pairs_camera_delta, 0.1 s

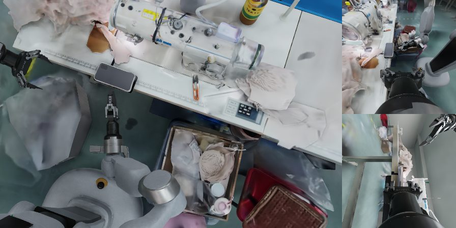R -237 -87 1222, -6 -99 15, 0 -15 -99, 57. L -447 -135 1111, 56 32 76, -34 93 -14, 96. Camera 1211, 0 -15 -99

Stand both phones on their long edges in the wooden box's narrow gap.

R: position x=+0 y=-22 z=+3 rotation rx=+0.0 ry=+0.0 rz=+0.1 grip=-9 | L: grip=+1
